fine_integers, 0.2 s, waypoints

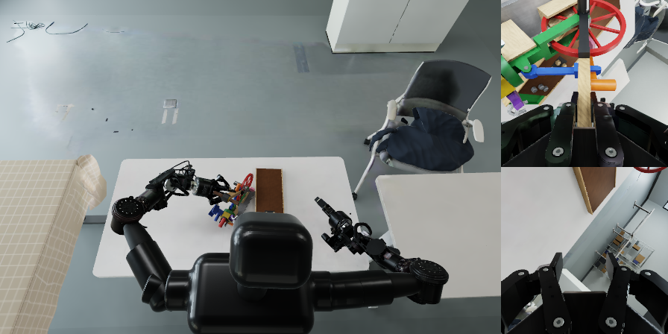R 396 -301 171, 80 33 -50, 21 63 75, 58. L 421 79 201, 10 -84 -53, 65 -34 68, 17. Camera -134 13 1267, 54 -1 -84, 1 -100 2
39598,-30135,17051,7144,20950,8389,5783,42122,7935,20129,19827,8064,-3110,1675

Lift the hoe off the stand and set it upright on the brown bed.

39598,-30133,17050,7130,20947,8376,5722,42118,7948,21796,19854,8084,-3104,0
